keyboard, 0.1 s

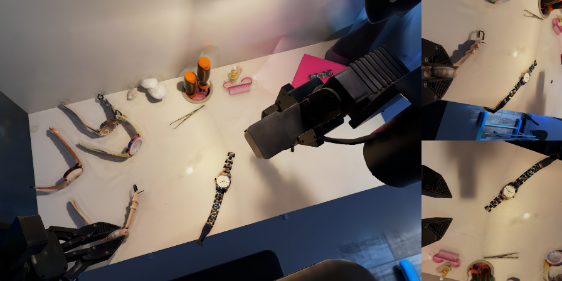R 118 579 228, -22 96 16, -50 -25 83, 29. L -185 667 42, 65 69 31, 52 -10 -85, 16. Camera 698, 0 94 34, 100 0 0

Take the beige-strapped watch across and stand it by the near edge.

R> a6 s9 k3 q3 L> r7 x16
